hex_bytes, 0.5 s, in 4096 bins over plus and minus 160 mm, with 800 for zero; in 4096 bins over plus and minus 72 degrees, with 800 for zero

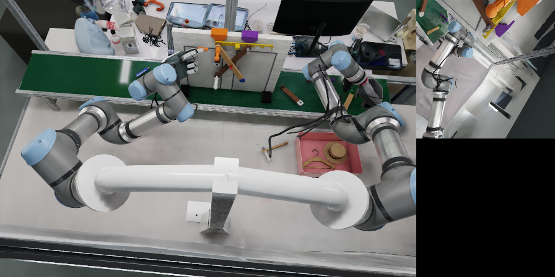R 814 1345 812, 15 87 46, 85 12 -51, 42, tips -35 101 203, -33 158 204, -24 122 123, -46 121 109, -64 115 91. L -22 1041 879, 71 -49 50, 7 76 64, 14, tips 40 114 192, 37 144 194, 26 121 119, 47 120 105, 66 113 87. Camera 1623, 0 92 40, 100 0 0

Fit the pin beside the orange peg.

80080080080080080085380080080080280C8048008008008008008008008008008228028158167E47CEFFF800800800800800800800800800800800800800800800
